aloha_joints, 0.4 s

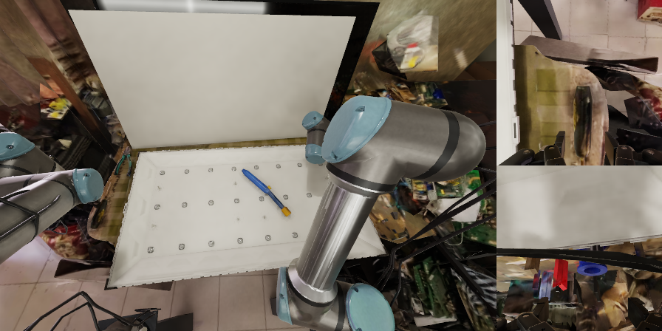R joints 69 -58 110 -150 -148 -280, 516 -603 88, -23 -82 -53, 96 -27 -1, 88. L joints 93 -88 126 -128 -90 7, 415 457 80, 0 0 -100, 8 100 0, 48. Camera 69 2 751, 55 -14 -82, -15 -99 7
[1.619, -1.538, 2.200, -2.228, -1.573, 0.127, 0.55, 1.203, -1.009, 1.913, -2.621, -2.575, -4.893, 1.00]

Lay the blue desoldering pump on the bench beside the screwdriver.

[1.619, -1.538, 2.200, -2.228, -1.573, 0.127, 0.54, 1.206, -1.016, 1.911, -2.616, -2.574, -4.889, 1.00]
